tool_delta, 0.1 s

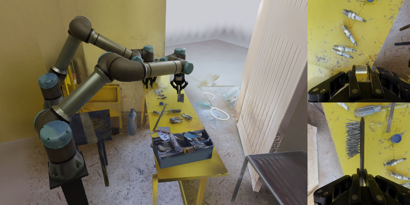R 185 667 1277, 4 100 5, -99 3 15, 13. L -39 686 1401, 0 100 0, -86 0 -52, 34. Camera 728, 0 51 86, 100 0 0

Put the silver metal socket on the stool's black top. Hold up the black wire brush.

R518506456501497480487 L510545468500500504466
